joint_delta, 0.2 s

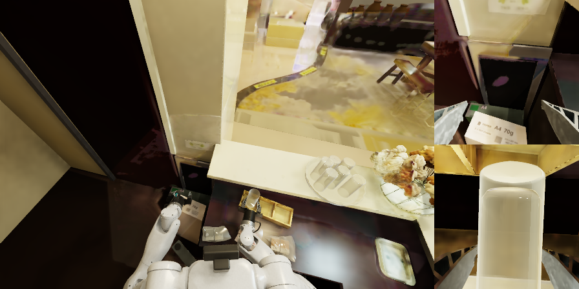R joints 76 54 -125 -118 -157 4 60, 419 -225 148, 95 -30 -7, 30 95 0, 62. L joints 96 -56 -83 -127 -52 52 29, 464 198 166, 82 -11 -55, -13 -99 1, 83. Camera -47 29 1228, 64 -4 -76, -4 -100 2

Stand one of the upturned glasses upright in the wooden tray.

R514507501519505502490459
